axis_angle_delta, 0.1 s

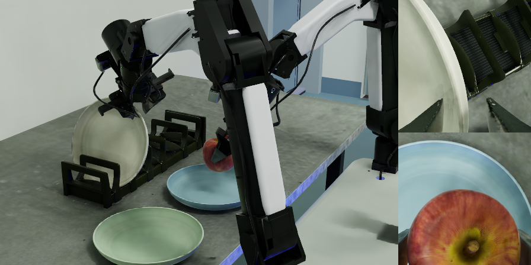R 276 -5 88, 50 16 -85, 30 -95 0, 67. L 431 69 169, 40 -50 -77, -45 -84 31, 29. Camera -297 998 573, 49 -79 -36, -85 -53 0

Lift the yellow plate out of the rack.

right position: 0.0 2.2 -2.3; rotation: -0.03 -0.44 -0.90 1.8; gripper: 2.7
left position: 0.0 -0.1 -0.4; rotation: 0.14 0.92 0.36 0.3; gripper: 2.6
